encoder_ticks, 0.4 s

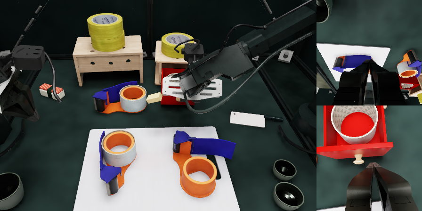R joints 6 14 19 -40 73 119, 81 -98 62, 64 -5 -77, -8 -100 -1, 0. L joints -39 -43 52 21 64 -53, -79 266 141, 6 -44 -90, 99 11 1, 0. Camera -502 23 510, 77 -5 -63, -5 -100 2
2113,2207,2266,1596,2881,3397,0,1609,1559,2641,2283,2772,1447,0

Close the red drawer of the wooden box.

2015,2200,2308,1554,2804,3355,0,1609,1559,2641,2283,2772,1447,0
